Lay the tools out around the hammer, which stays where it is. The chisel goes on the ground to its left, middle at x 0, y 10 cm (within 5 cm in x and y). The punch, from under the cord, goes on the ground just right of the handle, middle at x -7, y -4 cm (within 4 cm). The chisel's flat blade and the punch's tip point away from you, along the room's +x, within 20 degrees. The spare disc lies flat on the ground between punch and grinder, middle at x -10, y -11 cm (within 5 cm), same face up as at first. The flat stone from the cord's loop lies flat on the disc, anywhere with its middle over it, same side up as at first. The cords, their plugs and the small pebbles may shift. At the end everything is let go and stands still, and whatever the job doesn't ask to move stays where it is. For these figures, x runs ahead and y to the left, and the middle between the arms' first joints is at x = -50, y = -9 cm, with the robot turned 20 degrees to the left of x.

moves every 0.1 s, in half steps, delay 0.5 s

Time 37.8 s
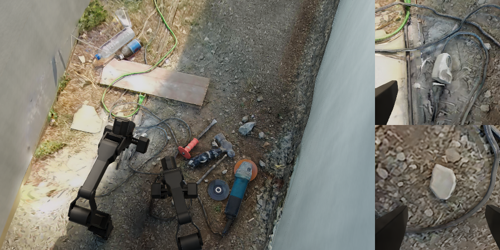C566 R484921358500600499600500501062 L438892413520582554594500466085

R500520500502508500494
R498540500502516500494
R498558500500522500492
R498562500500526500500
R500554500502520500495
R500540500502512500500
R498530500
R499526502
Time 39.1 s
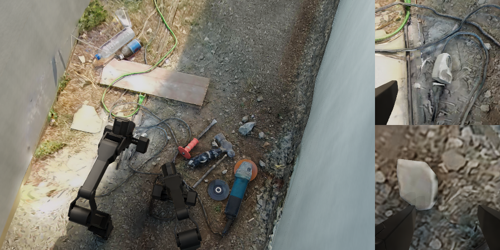C566 R484937358501600500598500483049 L438892413519582554594500466085

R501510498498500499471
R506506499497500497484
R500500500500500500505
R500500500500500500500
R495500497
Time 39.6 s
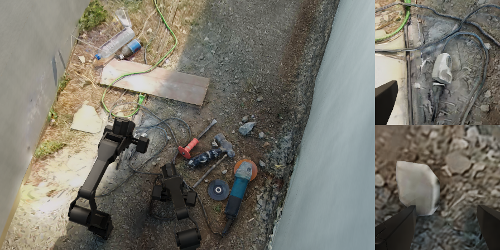C566 R482939358497600502599503483036 L438892413519582554594500466085

R499502496
hold
hold
hold
hold
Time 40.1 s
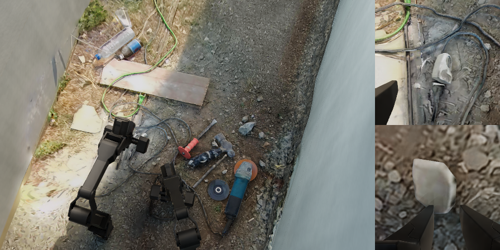C566 R480938358494600501598506483020 L438892413519582554594500466085

R499484502
R499468504
R494466526502498491529
R490474542502496485529
R492484533501498489516
R499494511
hold
